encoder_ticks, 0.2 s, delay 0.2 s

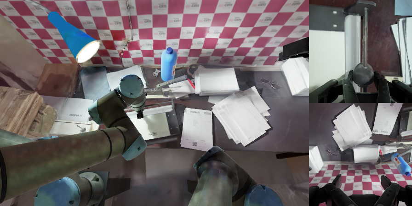R joints 44 -127 110 -95 -71 -40, 370 -367 428, 48 -1 -88, 1 100 -1, 88. L joints 37 -87 137 -146 -80 27, 382 102 45, 19 4 -98, 96 20 20, 47. Camera 71 -4 748, 43 4 -90, 4 -100 -3
2553,600,3305,964,1239,1590,88,2474,1055,3610,391,1134,2353,47

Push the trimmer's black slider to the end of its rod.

2553,600,3305,964,1239,1590,88,2497,1025,3642,386,1131,2377,7
